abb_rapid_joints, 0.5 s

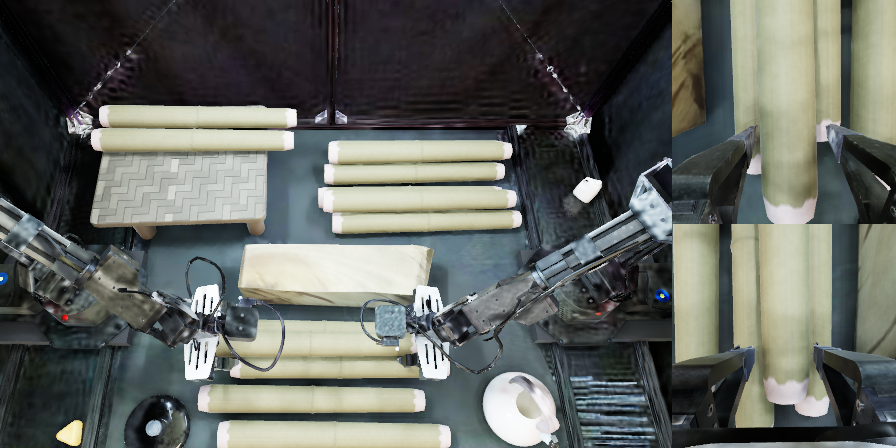R joints 21 -2 41 -20 29 39, -104 -119 69, 1 41 -91, 100 -2 1, 48. L joints -26 -11 52 24 28 -46, -103 176 73, -1 -43 -90, -100 1 1, 54. Camera -303 17 959, 44 -2 -90, -1 -100 2
T_ROB_R: MoveAbsJ [21.3,-1.7,41.2,-20.4,28.7,39.2], vmax, fine, tool0;
T_ROB_R: g_MoveTo 48.3;
T_ROB_L: MoveAbsJ [-26.4,-10.9,51.8,23.5,27.8,-45.9], vmax, fine, tool0;
T_ROB_L: g_MoveTo 54.1;

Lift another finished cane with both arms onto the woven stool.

T_ROB_R: MoveAbsJ [21.3,-0.4,41.9,-21.9,26.7,40.7], vmax, fine, tool0;
T_ROB_L: MoveAbsJ [-26.2,-9.3,52.6,25.8,25.4,-48.2], vmax, fine, tool0;
T_ROB_L: g_MoveTo 53.8;
